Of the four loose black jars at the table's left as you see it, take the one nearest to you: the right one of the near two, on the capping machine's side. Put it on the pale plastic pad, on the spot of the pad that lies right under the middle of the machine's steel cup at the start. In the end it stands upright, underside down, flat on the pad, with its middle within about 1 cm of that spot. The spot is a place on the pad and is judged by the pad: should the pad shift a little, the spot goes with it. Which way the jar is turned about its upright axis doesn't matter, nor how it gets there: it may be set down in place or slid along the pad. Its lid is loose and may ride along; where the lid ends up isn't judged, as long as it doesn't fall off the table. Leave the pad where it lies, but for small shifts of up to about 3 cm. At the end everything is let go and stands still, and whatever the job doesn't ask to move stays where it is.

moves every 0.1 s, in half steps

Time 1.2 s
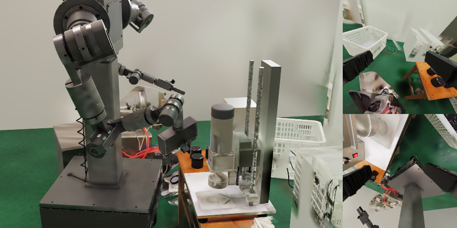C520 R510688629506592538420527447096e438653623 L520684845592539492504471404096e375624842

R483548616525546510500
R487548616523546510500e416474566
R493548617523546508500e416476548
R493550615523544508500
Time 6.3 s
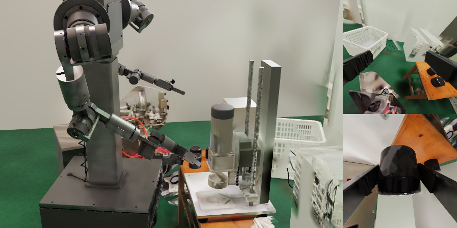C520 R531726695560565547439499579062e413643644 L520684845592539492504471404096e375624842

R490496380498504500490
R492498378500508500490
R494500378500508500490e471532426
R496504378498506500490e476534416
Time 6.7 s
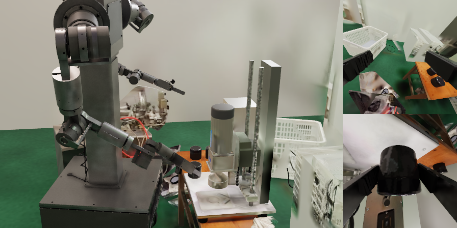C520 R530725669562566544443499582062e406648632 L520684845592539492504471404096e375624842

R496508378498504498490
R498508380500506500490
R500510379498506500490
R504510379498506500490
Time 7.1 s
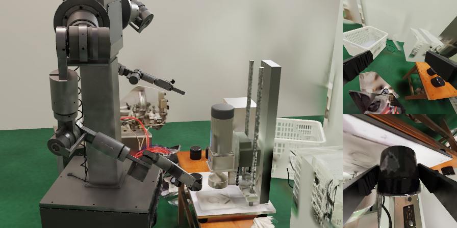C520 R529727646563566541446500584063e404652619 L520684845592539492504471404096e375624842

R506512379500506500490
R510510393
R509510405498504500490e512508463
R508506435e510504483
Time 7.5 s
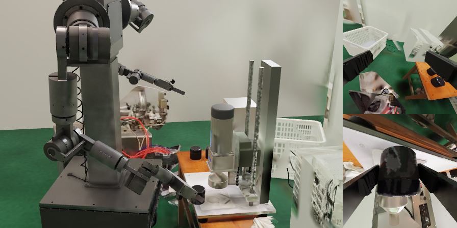C520 R531729622565566538449500586063e405655607 L520684845592539492504471404096e375624842

R506502463
R502502484
R502500496
hold
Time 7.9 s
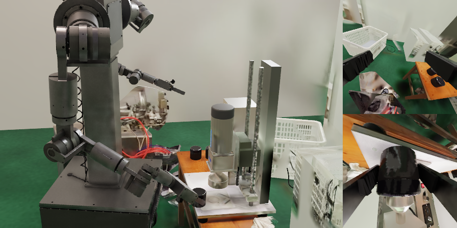C520 R532729619565566538449500586063e407656606 L520684845592539492504471404096e375624842

hold
R513500509
R526500516
R551500529
R572502541
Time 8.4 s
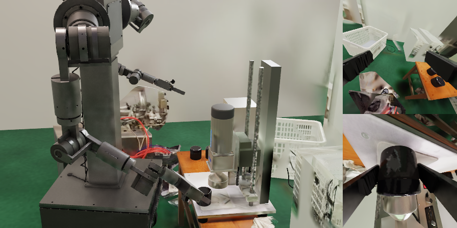C520 R539730623565566538449500586063e413656608 L520684845592539492504471404096e375624842

R572500541
R564500538
R547504528
R532504519
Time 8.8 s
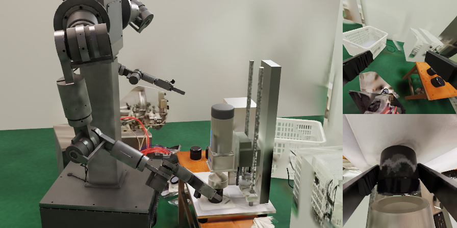C520 R551731630565566538450500586063e424657611 L520684845592539492504471404096e375624842

R517506510e519498514
R511508507e511498511
R504506504
hold
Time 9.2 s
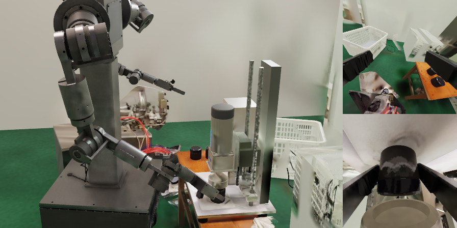C520 R553732631565566538450500586063e427657613 L520684845592539492504471404096e375624842

hold
hold
R500500500500502500524
R500500500500502500524
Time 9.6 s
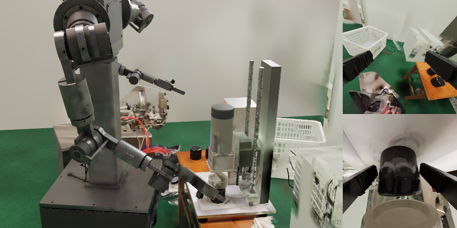C520 R553732631565566538450500587081e427657613 L520684845592539492504471404096e375624842

R500500502500500500509
hold
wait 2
R489490495
R481482490
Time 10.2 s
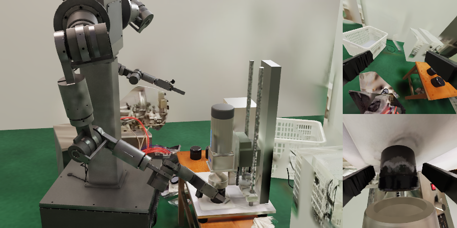C520 R552730630565566538450500587086e424656613 L520684845592539492504471404096e375624842

R460462478
R443444467
R436442464
R438442464
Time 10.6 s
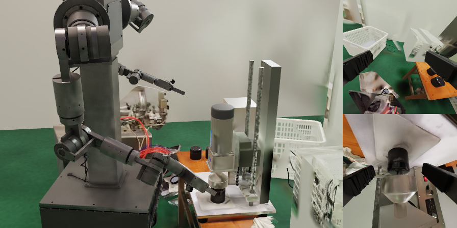C520 R540719624565566538450500587086e413656612 L520684845592539492504471404096e375624842

R455458472
R470476483
R487490493
R496498498
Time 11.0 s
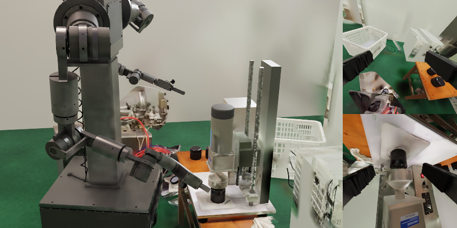C520 R535714621565566538450500587086e407655610 L520684845592539492504471404096e375624842

hold
hold
hold
hold
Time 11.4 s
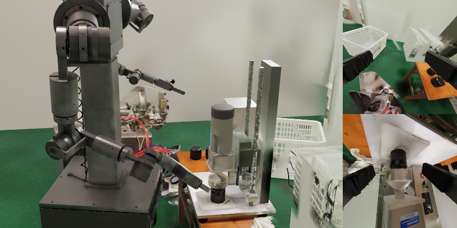C520 R535714621565566538450500587086e407655610 L520684845592539492504471404096e375624842

hold
hold
hold
hold
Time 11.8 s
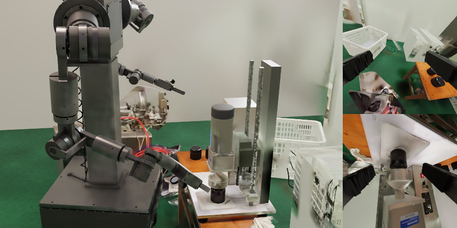C520 R535714621565566538450500587086e407655610 L520684845592539492504471404096e375624842

hold
hold
hold
hold
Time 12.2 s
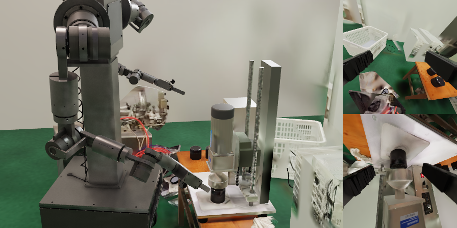C520 R535714621565566538450500587086e407655610 L520684845592539492504471404096e375624842

done
